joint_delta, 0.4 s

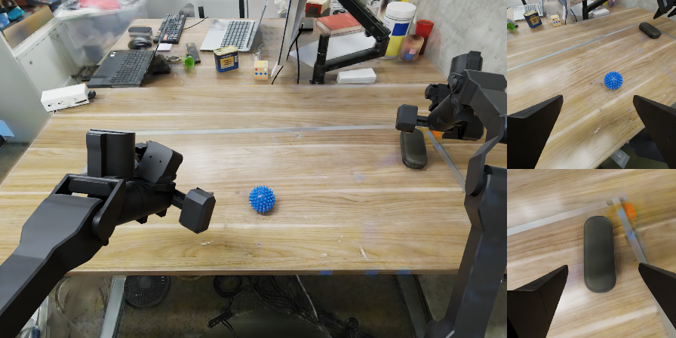R joints -19 132 119 -48 -2 -3, 539 -428 104, 49 -13 -86, -26 -97 -1, 86. L joints -10 56 45 -27 18 14, 295 146 194, 68 -43 -59, -53 -85 0, 86. Camera -75 25 632, 69 0 -73, -1 -100 -2

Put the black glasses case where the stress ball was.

done
